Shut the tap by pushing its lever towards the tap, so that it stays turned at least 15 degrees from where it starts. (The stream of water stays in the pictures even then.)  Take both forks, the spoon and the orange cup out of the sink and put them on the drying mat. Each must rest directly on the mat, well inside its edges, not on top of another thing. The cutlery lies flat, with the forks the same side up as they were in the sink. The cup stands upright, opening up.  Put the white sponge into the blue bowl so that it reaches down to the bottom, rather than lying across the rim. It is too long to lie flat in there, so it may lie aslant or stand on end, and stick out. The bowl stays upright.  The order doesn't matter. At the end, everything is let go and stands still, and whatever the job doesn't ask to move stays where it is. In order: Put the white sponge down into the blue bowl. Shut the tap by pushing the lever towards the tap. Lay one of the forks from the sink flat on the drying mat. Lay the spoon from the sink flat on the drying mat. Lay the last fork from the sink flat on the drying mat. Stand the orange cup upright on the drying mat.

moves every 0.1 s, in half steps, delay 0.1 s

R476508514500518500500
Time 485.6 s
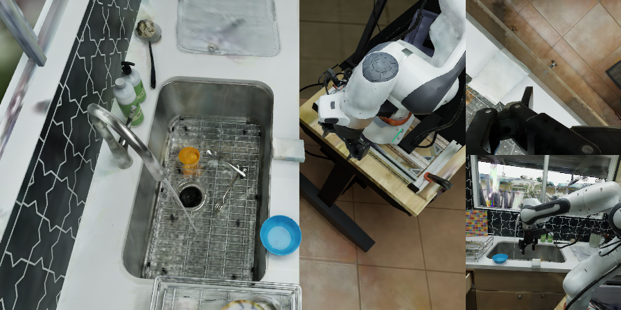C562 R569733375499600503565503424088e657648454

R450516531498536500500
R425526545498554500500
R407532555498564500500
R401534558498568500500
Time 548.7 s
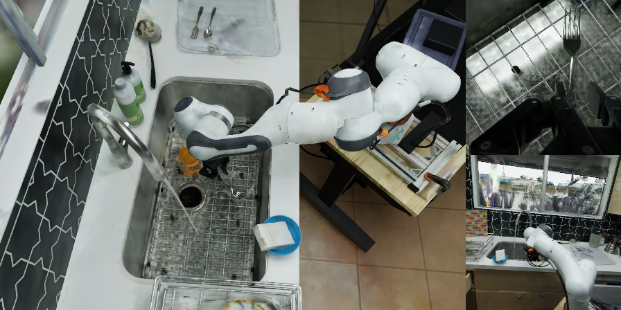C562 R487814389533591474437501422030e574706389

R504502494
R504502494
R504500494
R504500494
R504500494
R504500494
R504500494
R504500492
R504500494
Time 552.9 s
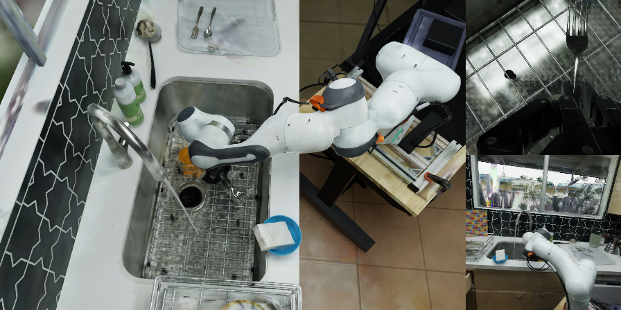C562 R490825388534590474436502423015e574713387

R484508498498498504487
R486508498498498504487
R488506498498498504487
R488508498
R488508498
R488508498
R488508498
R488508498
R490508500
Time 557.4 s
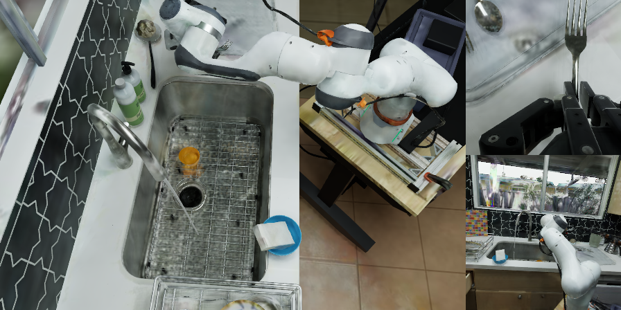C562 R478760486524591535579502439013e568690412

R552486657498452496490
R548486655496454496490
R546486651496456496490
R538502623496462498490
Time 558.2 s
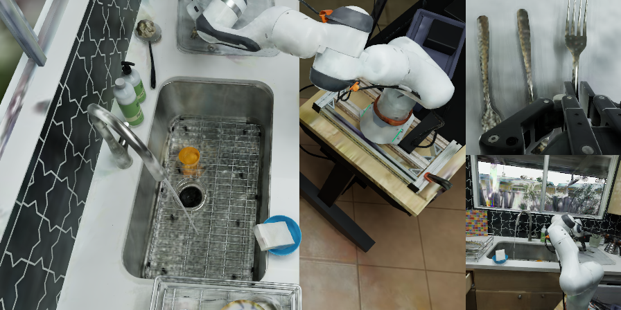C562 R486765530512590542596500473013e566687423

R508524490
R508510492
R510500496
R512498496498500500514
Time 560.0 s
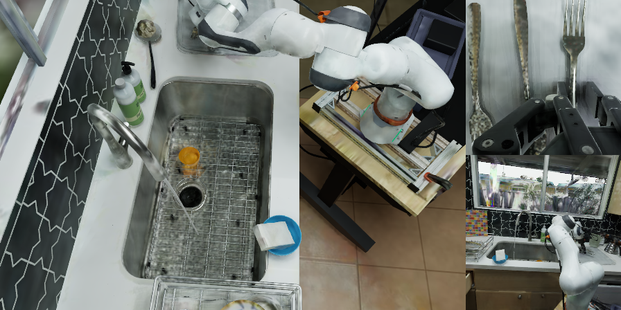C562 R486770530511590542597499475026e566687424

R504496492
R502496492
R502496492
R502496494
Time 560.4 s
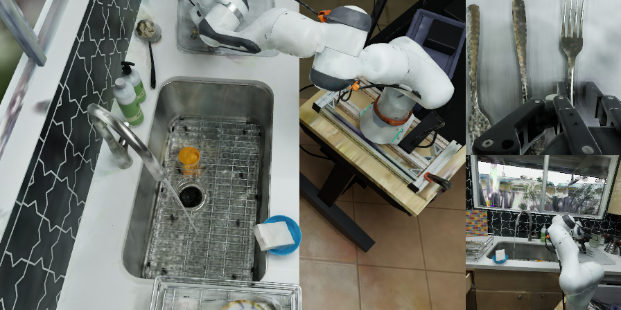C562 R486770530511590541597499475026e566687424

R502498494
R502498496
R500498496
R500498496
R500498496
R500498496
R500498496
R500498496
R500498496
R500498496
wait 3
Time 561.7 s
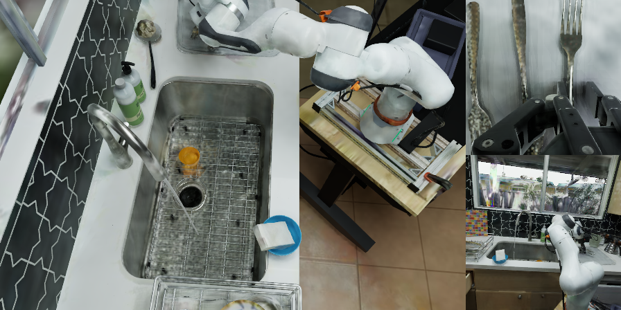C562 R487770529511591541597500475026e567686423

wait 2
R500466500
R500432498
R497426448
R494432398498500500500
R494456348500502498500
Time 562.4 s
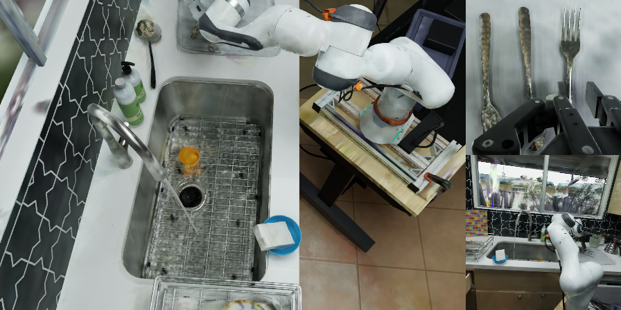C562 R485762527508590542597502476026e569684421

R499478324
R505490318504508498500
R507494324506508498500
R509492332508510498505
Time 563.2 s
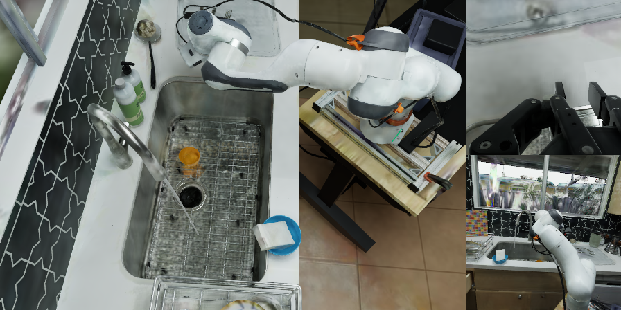C562 R481760472505591541597505477031e584679396

R492496346510510500500
R482514350512512502500
R470530352514512502500
R456558365516512502500
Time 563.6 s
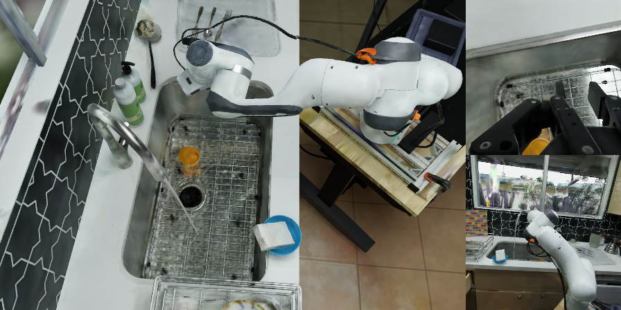C562 R480761446504592540597507476031e590680388

R444582377516512502500
R436604391516512504500
R428620401514512504500
R429632415514512504500
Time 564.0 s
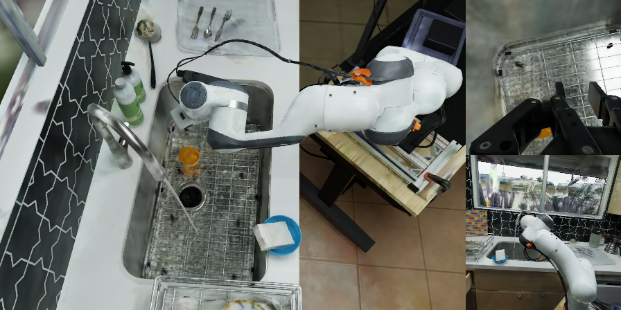C562 R474772424502590543596510475031e589689383

R429638425514512502500
R443638451512510500500
R458636471510510500500
R472618490508508498500
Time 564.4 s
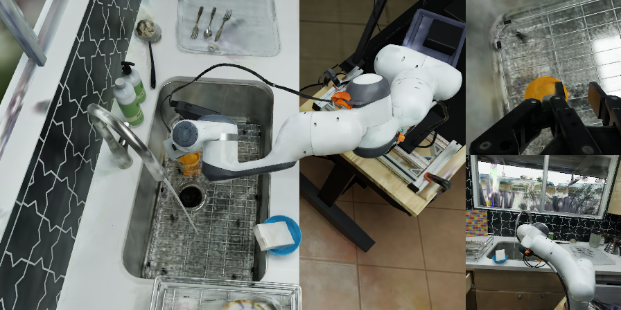C562 R466791412500589546595513473031e583702381

R480600500506508500500
R482580504506506500500
R482566504504506502500
R482548502504506502500
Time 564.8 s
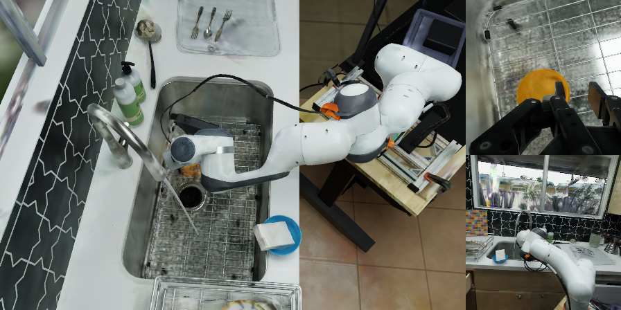C562 R465803411502588547595513472031e579711382

R484536502502506502500
R486528502502506502500
R488526504
R488524504
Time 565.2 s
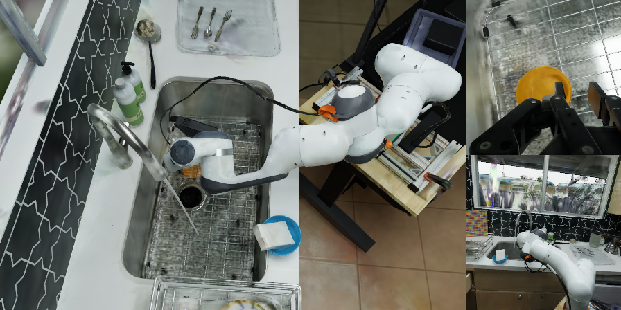C562 R465806411502588547595513472031e578713382

R490526504
R490526504
R490526504
R490526504
R490526504
R490526504
R490526504
R490522504
R492516504
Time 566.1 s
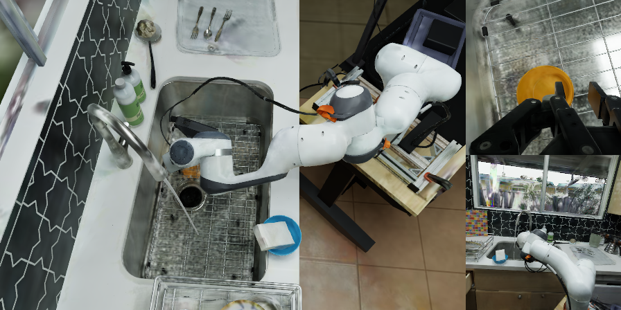C562 R464807411502588547595514471031e577714383

R496506502
hold
R502496496
R502496496
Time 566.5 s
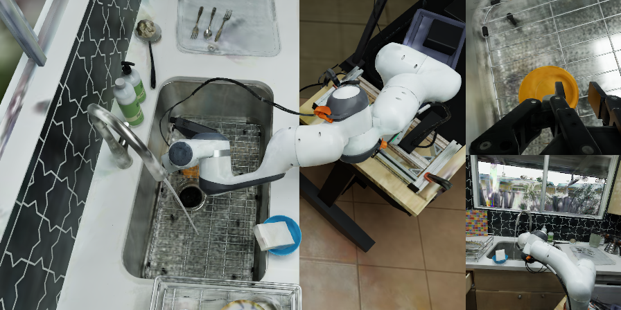C562 R463809412502588548594514470031e576716384

R504496498
R504498500
R504498502
R504498502
R504498502
R504498502
R504498502
R506522502
R506548502
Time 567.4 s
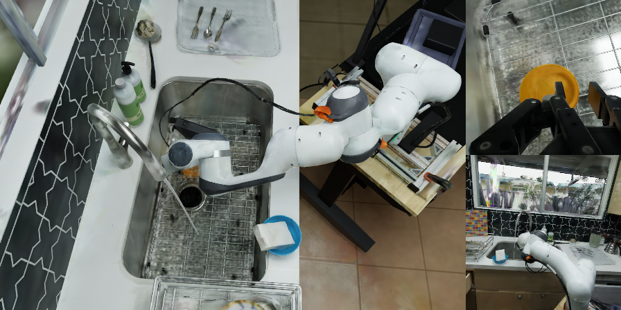C562 R463809411502588548594514470031e576716384

R506562502
R502566502
R494558500
R488552498
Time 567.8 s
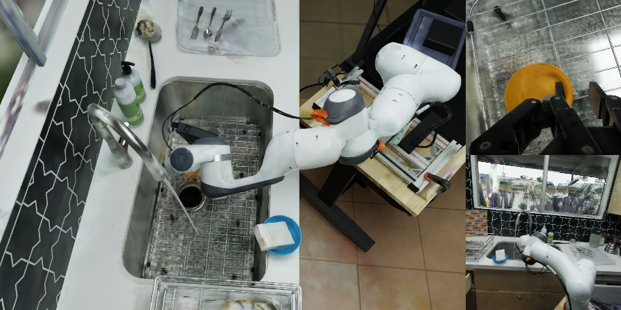C562 R465817412504587549594512469031e575720384

R486534496
R486518496
R488508496
R488502494
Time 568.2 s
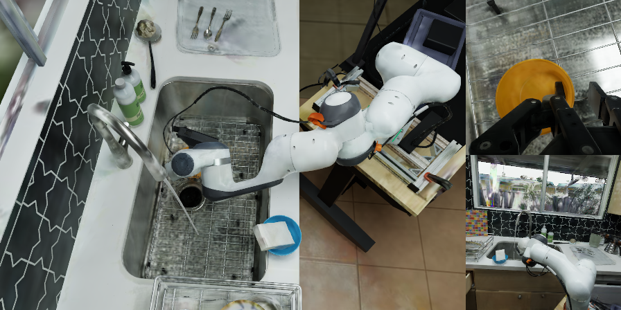C562 R465822412505587550594512470031e574723385

R490502494496498504469
R490504496498498504469
R490504496498498504472
R492504496498498504482
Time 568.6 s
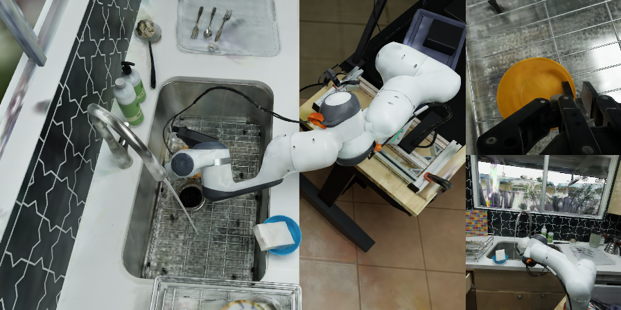C562 R465822412504587549594513470013e574723385

R492504498498498504491
R492504498498498504494
R492504498498498504494
R492504498498498504494
R492504498
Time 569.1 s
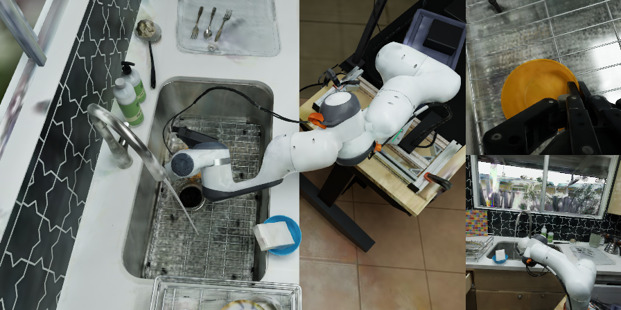C562 R465822412504587549595513470006e574723385

R494504498
R498504500
R500504502
R502504502
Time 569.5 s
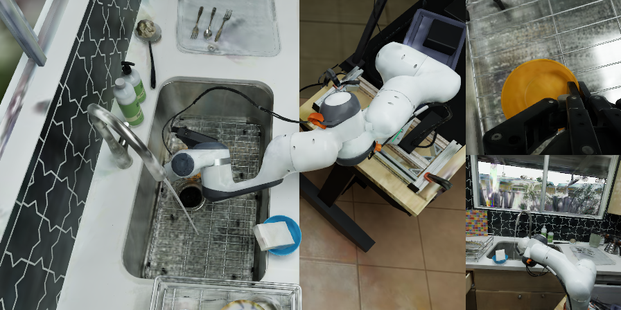C562 R464822411502587549594514470006e574723385

R502504502
R502504502
R502504502
R502504502
R502504502
R502504502
R502504502
R502468502
R504432502
R512384514500508498494
R526344520498516498494
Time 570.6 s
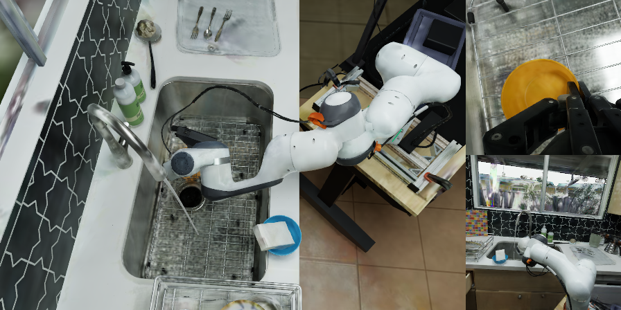C562 R462819412501587549594516470006e575722385

R551316533496530494494
R569306543496538492494
R579306551496546492494
R583312555498550492494
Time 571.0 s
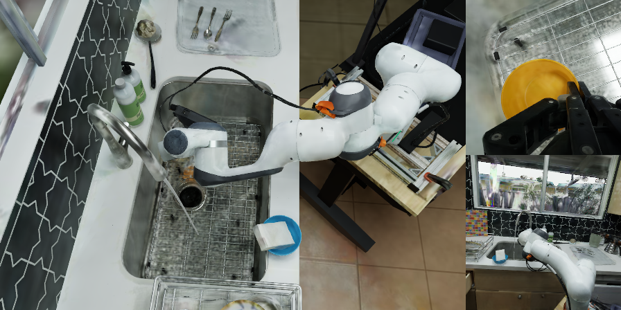C562 R464796417506587548589517459006e576711385

R587320567500550492494
R589328577500550494494
R591348597502550494494
R594364615500550494494
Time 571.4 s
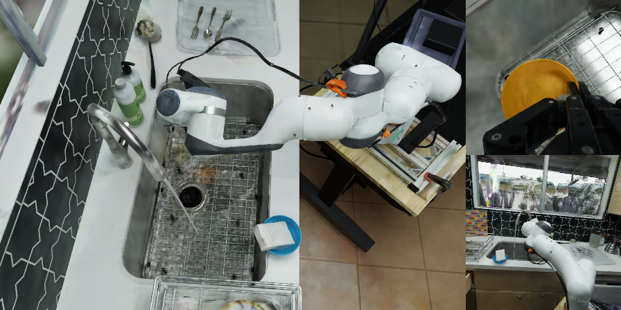C562 R472771428517588544577516438006e578699388

R594396635500548494494
R594422651500544494494
R592452661500540492494
R592470663500536492494
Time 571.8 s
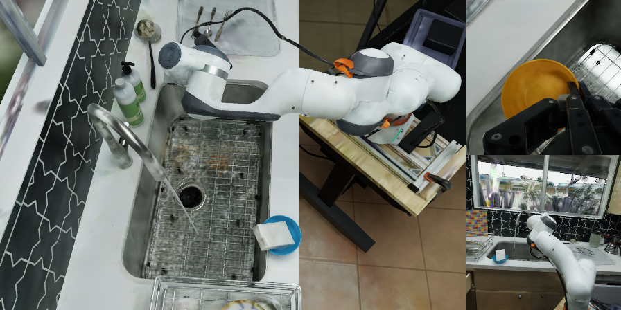C562 R481757450526588539562516423006e578691393

R588482663500532492494
R582484663500528494494
R576484663500524496494
R575482665500522496494
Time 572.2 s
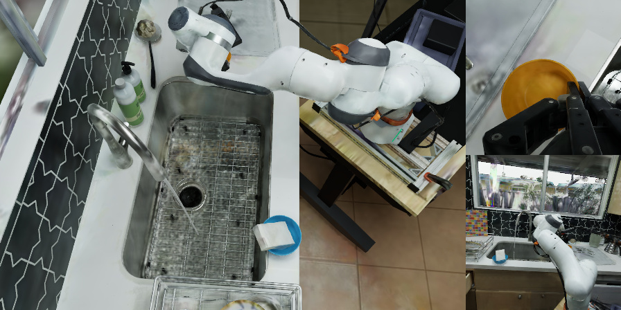C562 R492757476534588533546515413006e574689400

R570482663498522496494
R568482661498522496494
R558494639500518496494
R546508617500514498494
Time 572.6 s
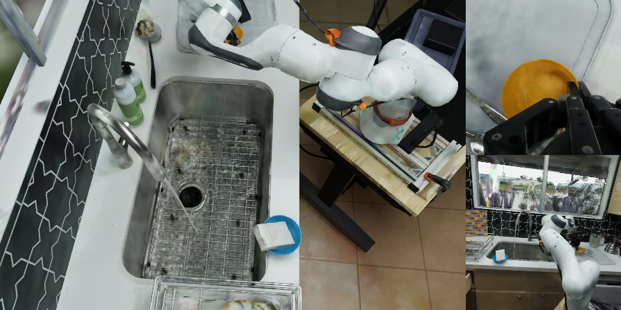C562 R502757502539588528534514407006e569689410

R527526572500506496494
R511540538
R502540510
R498534498
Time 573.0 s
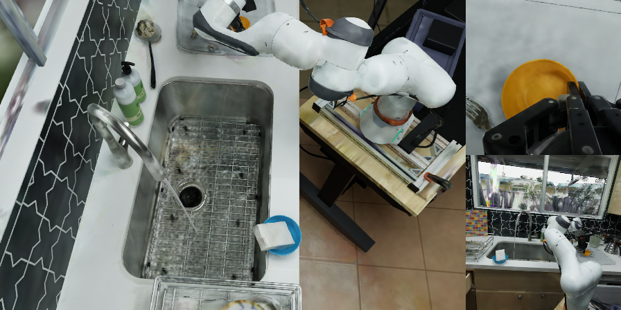C562 R507762515541588525528514405006e566690417

R498518496
R500504498
R502494498500500500524
R502494498500500502524
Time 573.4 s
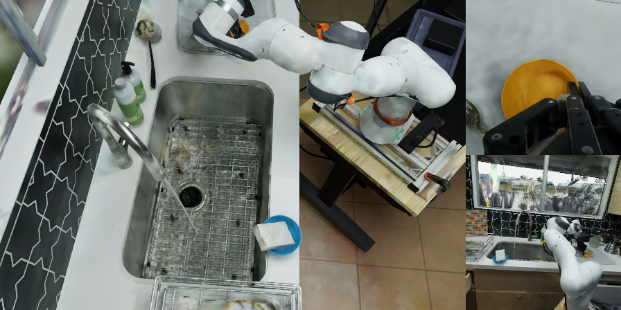C562 R506767515542587526530514406007e565692417

R502494498500500502523
R504492498500500500514
R504492496498500500505
R504492496
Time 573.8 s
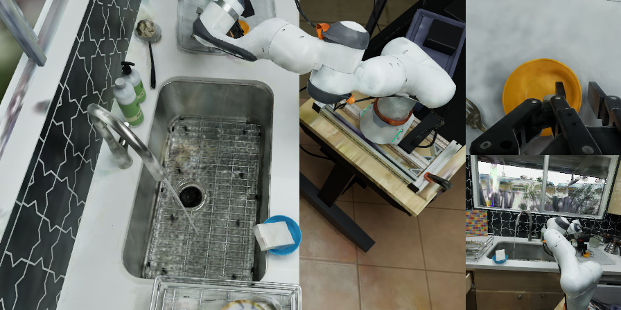C562 R506767515541587526530514406030e565692417

R504492496
R504492496
R504492496
R504492496
R504492496
R504492496
R504492496
R504492496
R504494496
R506494498
R506496498
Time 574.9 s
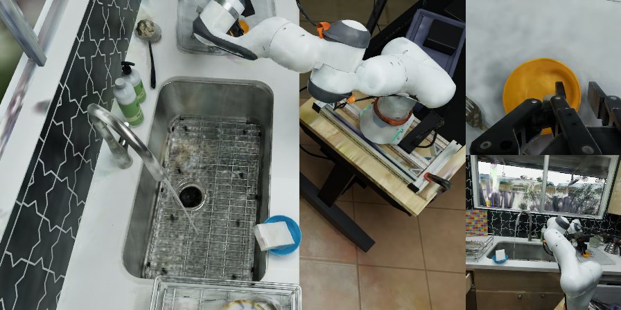C562 R506766515540588526529514405030e565692417

R506498498
R504500498
R504500498
R504500498
R504500498
R504500498
R504500498
R504500498
hold
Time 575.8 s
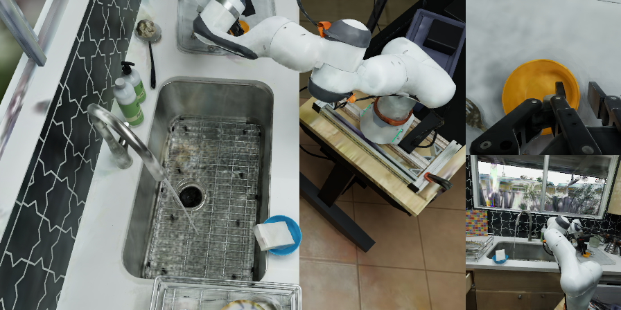C562 R506766514540588525530513405030e565691417

hold
hold
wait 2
R500470498
R502440494
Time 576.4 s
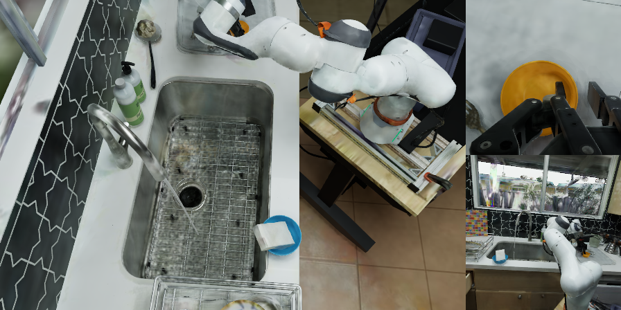C562 R507766514541588525530513406030e566691417

R492422474
R479414454
R469434440500498502515
R465454437500500502515
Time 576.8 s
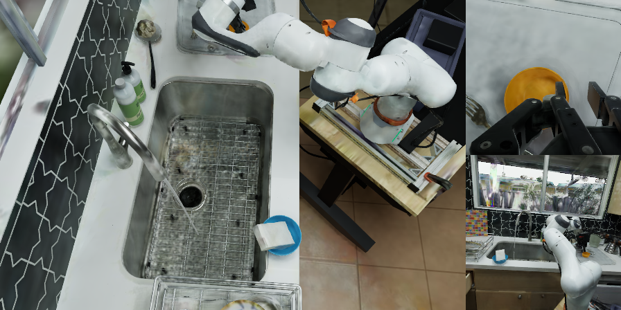C562 R507757511542587526530513406032e567689415

R465474441502502502536
R465484445502504502527
R467486452504504502540
R467488456504504502536
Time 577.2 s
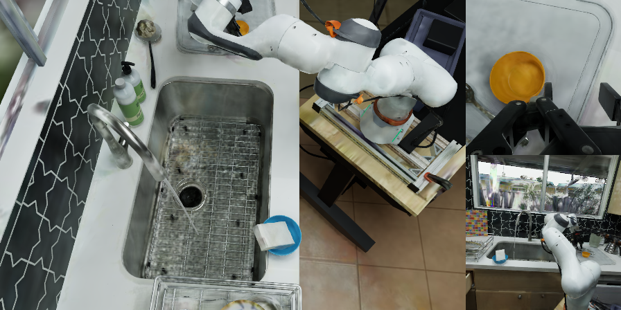C562 R503753502541587526532512406057e569687413

R476492470502504502527
R482494482502506502518
R486498492502506502509
R488498496502506502500
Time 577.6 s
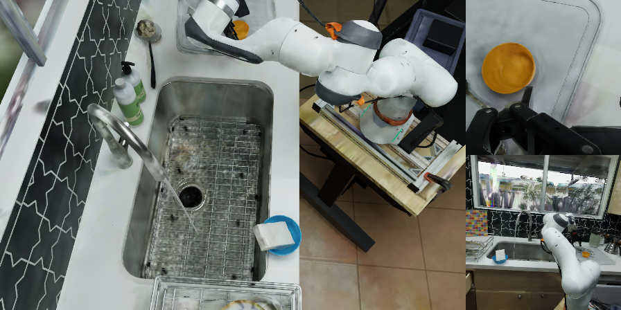C562 R501752497541587526532513406088e570687412

R488498498
R486498498
R486498498
R486498498
R486498498
R486498498
R488500500
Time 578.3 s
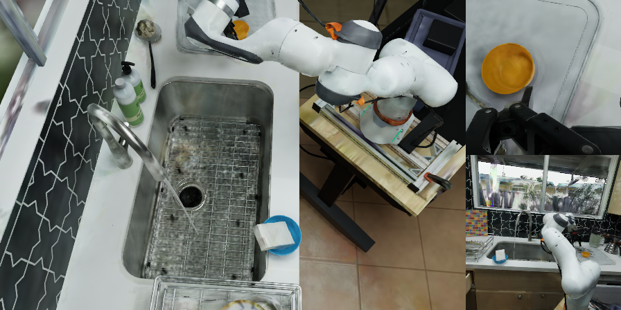C562 R501751497541587526531513406088e570687412

R490502500
R494504502
R496504502
R496504500
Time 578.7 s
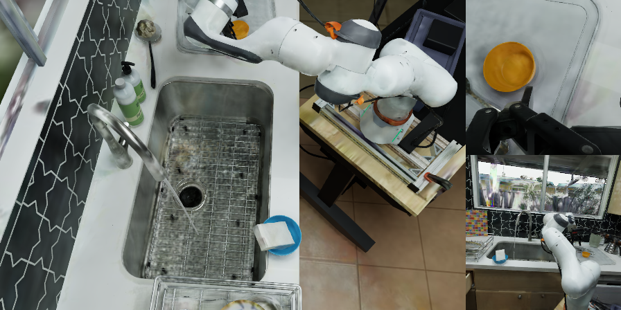C562 R500751497541587526530514406088e569687413

R496504500
R496504500
R498504500
hold
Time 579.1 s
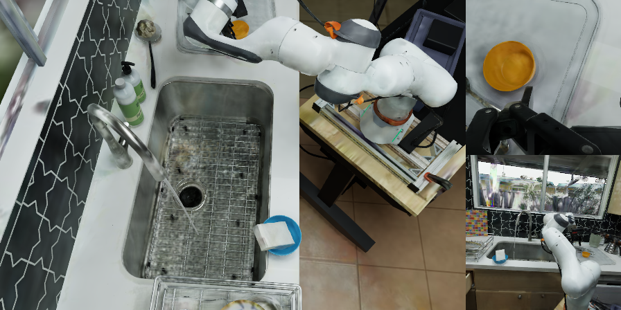C562 R499751497541587526530514406088e569687413

hold
hold
hold
hold
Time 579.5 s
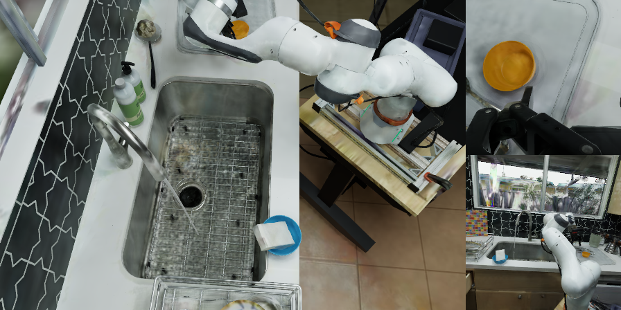C562 R499751497541587526530514405088e569687413

hold
hold
hold
hold
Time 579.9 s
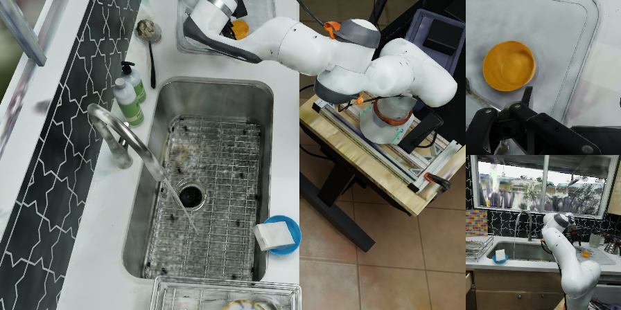C562 R499751497541587526530514406088e569687413

hold
hold
hold
hold
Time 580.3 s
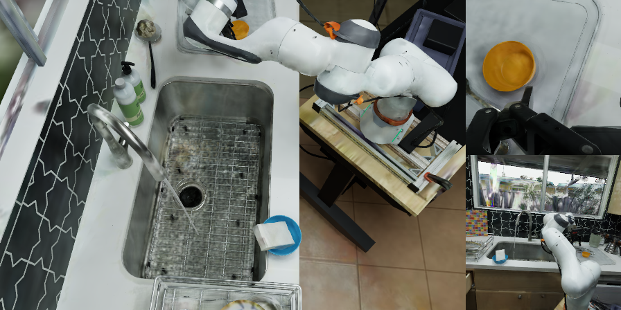C562 R499751497541587526530514406088e569687413

done
